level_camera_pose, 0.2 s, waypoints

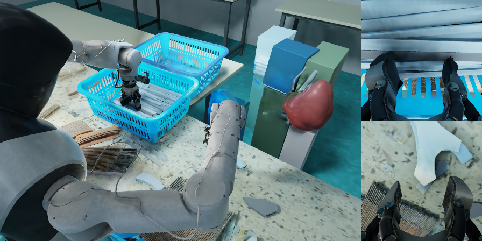R 150 760 736, 2 95 32, 99 1 -10, 67. L -232 757 1028, -3 100 -4, 83 0 -55, 63. Camera 888, 0 64 77, 100 0 0
R537690434502595532599501490067 L442689507497600496583500445063

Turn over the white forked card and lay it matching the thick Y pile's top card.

L442684507497600495583500445062
